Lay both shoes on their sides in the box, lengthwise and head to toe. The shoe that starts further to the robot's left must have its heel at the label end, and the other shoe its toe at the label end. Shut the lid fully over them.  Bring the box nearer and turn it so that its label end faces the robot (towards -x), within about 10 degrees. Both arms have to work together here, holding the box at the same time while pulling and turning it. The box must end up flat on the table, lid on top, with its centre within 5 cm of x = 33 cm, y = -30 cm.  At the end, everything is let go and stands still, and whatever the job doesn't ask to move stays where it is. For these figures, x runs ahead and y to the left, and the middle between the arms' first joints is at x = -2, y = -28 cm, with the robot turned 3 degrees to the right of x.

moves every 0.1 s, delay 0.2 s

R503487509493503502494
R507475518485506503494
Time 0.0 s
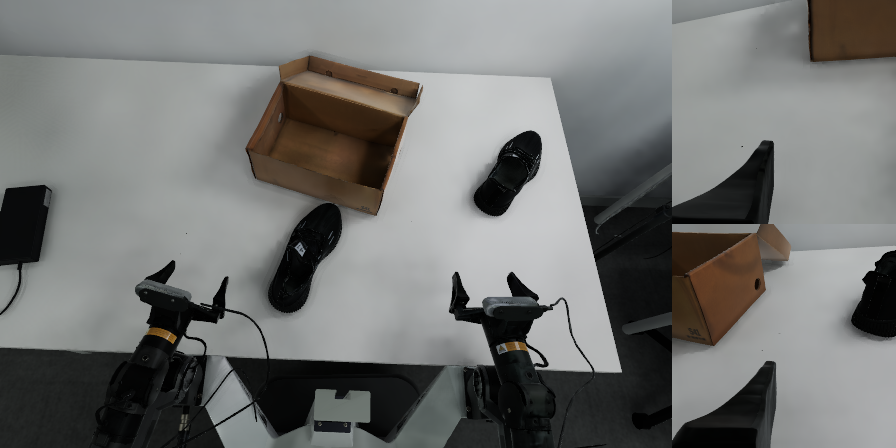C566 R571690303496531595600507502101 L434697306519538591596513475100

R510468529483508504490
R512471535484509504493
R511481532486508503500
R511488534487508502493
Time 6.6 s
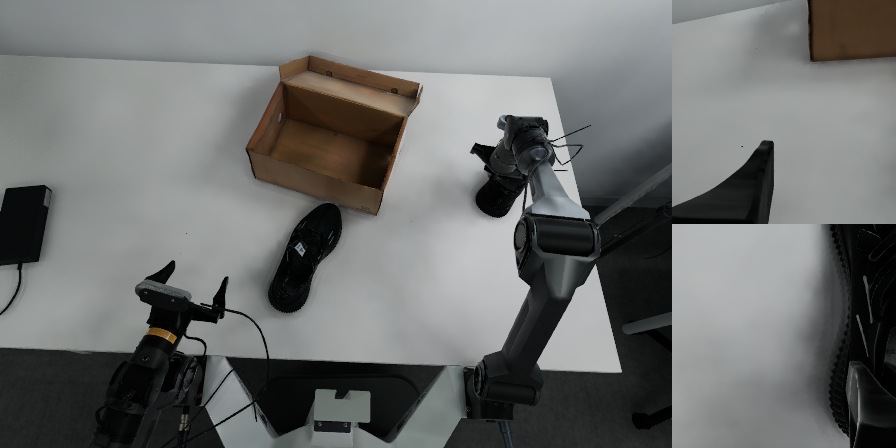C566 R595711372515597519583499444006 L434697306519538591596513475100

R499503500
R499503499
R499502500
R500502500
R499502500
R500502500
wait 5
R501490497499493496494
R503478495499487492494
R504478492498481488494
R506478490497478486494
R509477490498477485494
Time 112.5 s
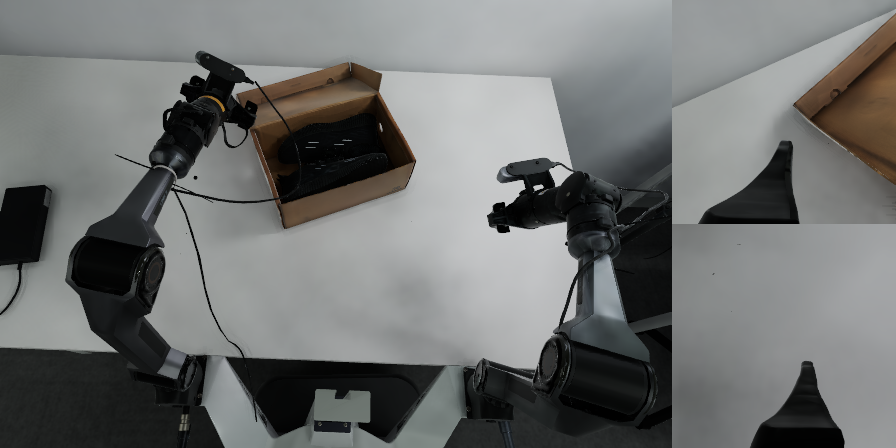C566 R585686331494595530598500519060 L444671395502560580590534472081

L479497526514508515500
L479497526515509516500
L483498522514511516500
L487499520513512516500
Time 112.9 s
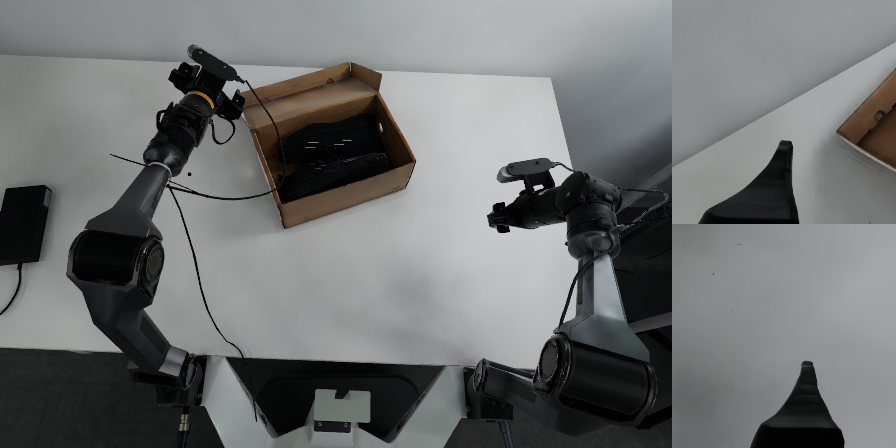C566 R585686331494595530598500519060 L437669402500547588583549474081

L491501517512513516500
L493503514511514516500
L497507510510516515505
L499509507510517514505
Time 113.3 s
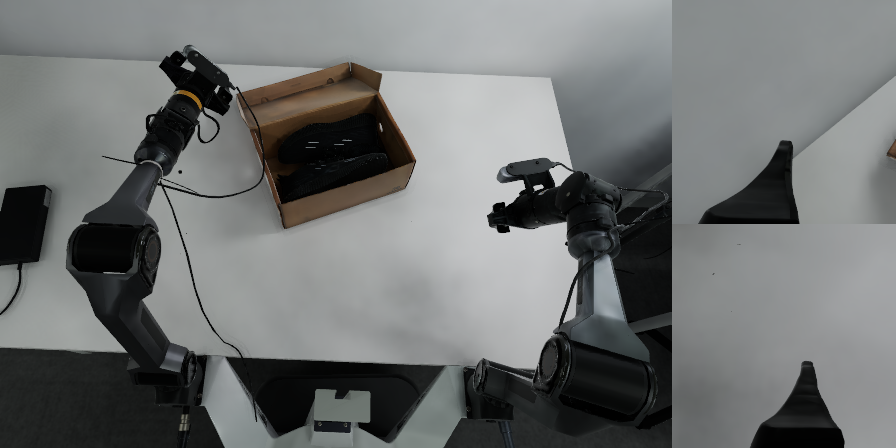C566 R585686331494595530598500519060 L432666409505532595569567474081

L503512503508518513500
L505515500507519512500
L507518496506520511500
L509521492505521511500
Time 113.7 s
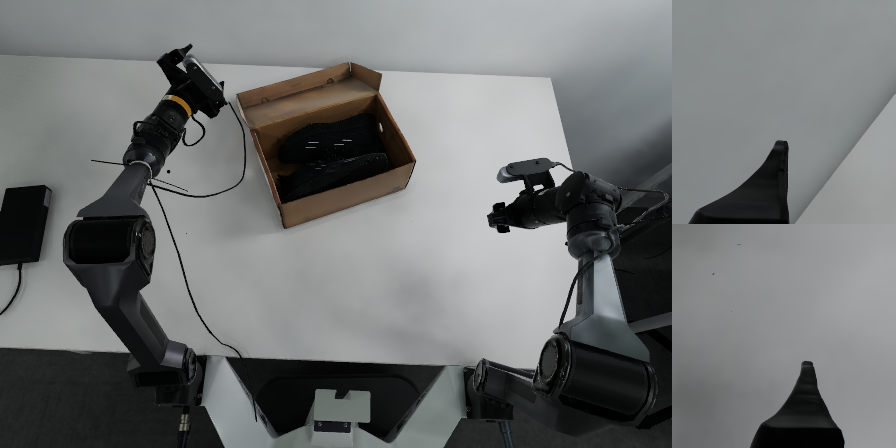C566 R585686331494595530598500519060 L432667411520521596552580471086

L510525487504522509500
L511527484503522508500
L511532481502523507500
L511537479501523506500
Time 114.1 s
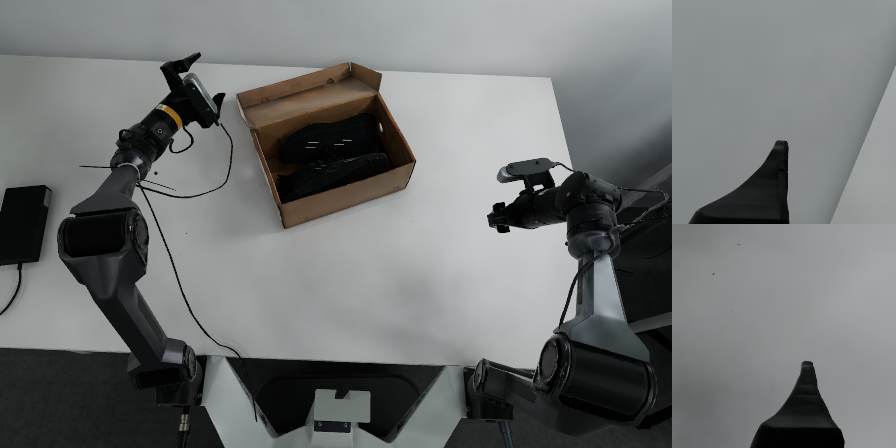C566 R585686331494595530598500519060 L433671408537518591537587468086

L509543485500520504500
L506545492499515502500
L504542497499511501500
L502526501500506501500
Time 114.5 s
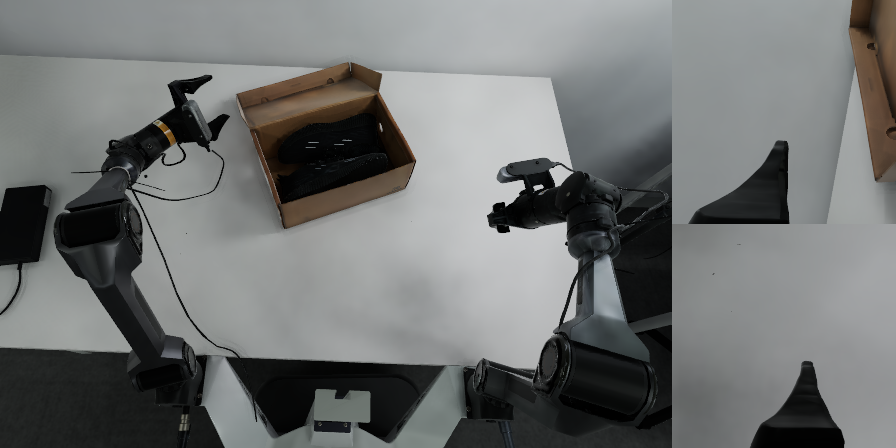C566 R585686331494595530598500519060 L436680401558518580522590463086

L500519505
L499517508
L499518509
L499517508
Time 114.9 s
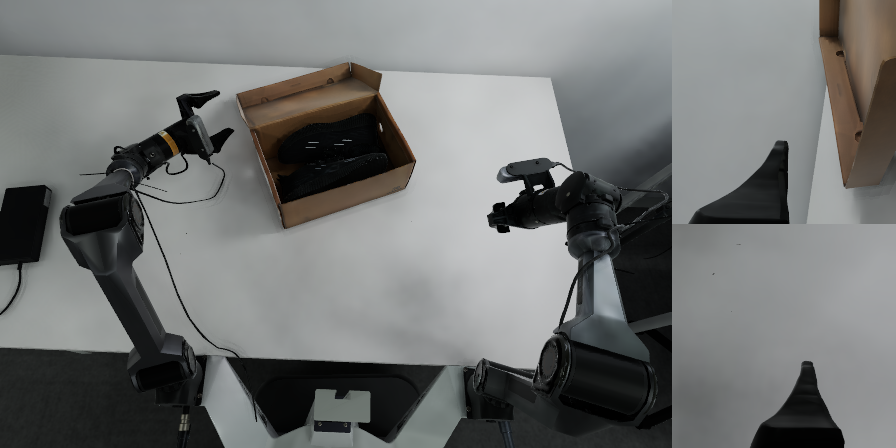C566 R585686331494595530598500519060 L437691400565520574518590460086

L500513508
L500511507
L501510507
L501510507
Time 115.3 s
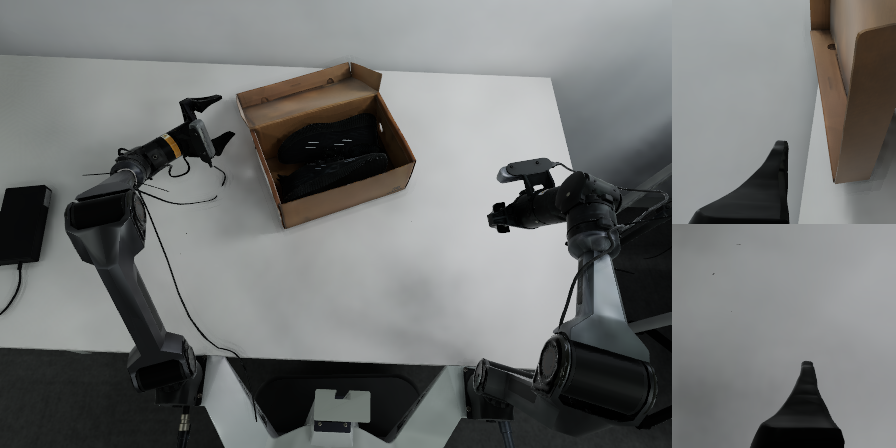C566 R585686331494595530598500519060 L437696402565520573517590460086

L501510507
L500508506
L501505505
L501503504
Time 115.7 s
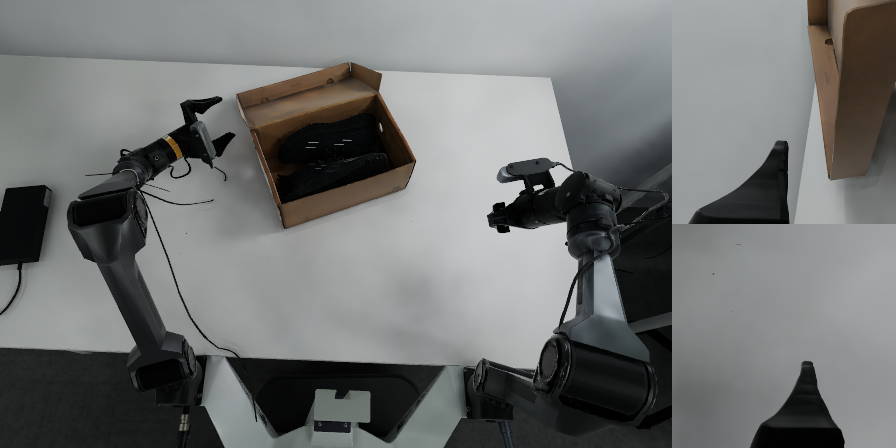C566 R585686331494595530598500519060 L436699403565520574517590460086

L501502504
L501502504
L501502504
L502502503
L502502501
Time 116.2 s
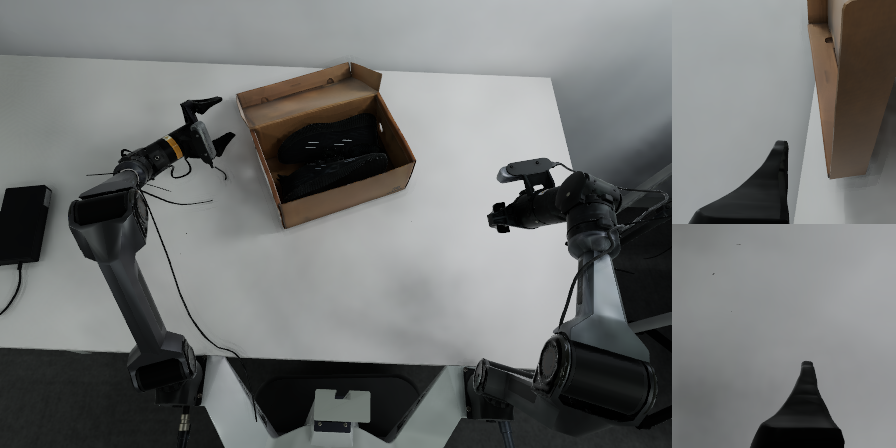C566 R585686331494595530598500519060 L436699403565520574517590461086

hold
hold
hold
hold
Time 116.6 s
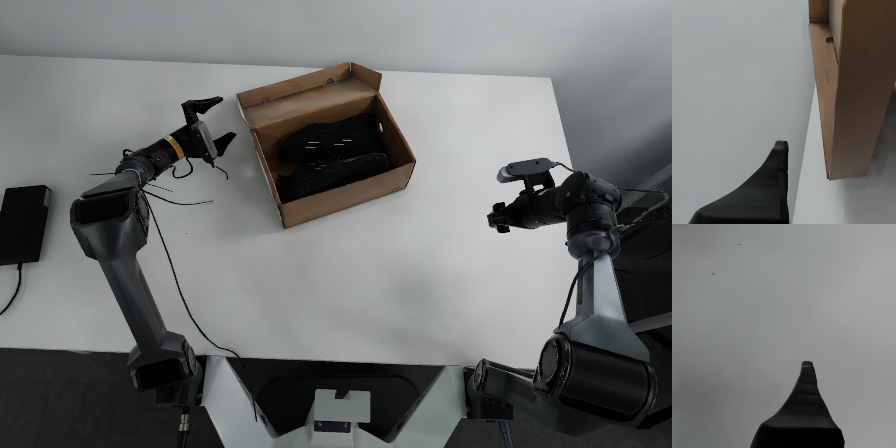C566 R585686331494595530598500519060 L436700404565519574518590461086

L511506508
L522511516
L528513522
L526514525
L517505526501498502500
L509497525504497504500
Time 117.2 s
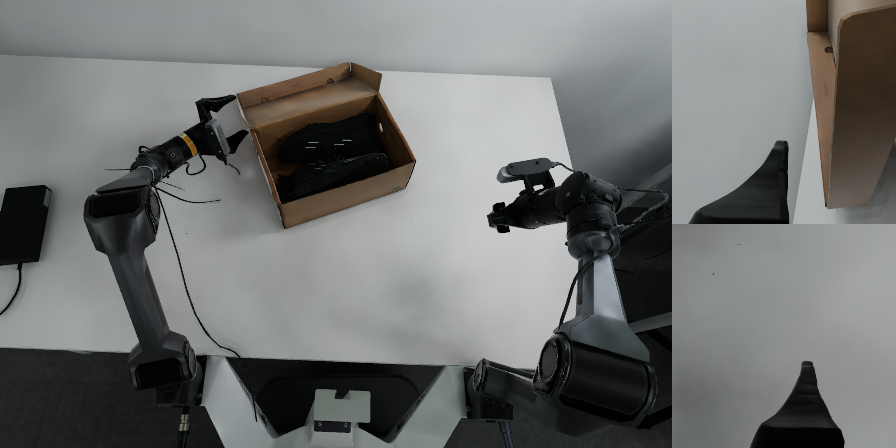C566 R585686331494595530598500519060 L444702408566518573518590461086

L501486522508497506500
L495479519511497508500
L493472514514498511500
L494468511516499514500
